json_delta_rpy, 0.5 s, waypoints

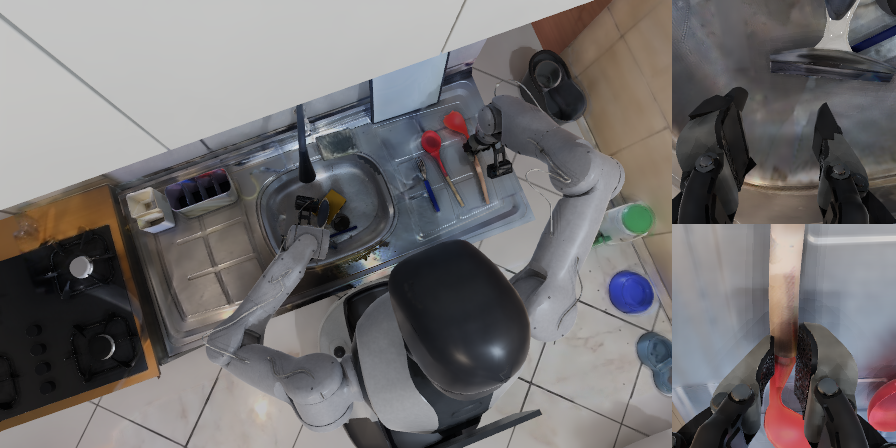R 424 -407 34, -10 2 -99, 3 100 2, 13. L 359 175 17, 19 4 -98, -47 -88 -12, 40. Camera 194 137 1345, 13 -5 -99, -35 -94 0

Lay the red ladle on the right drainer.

{"right": {"position": {"x": -0.9, "y": -8.2, "z": -12.0}, "rotation": {"roll": 0.0, "pitch": 0.1, "yaw": 2.8}, "grip": 0.23}, "left": {"position": {"x": 13.3, "y": -39.0, "z": -26.0}, "rotation": {"roll": 2.4, "pitch": 4.0, "yaw": -0.4}, "grip": 0.32}}
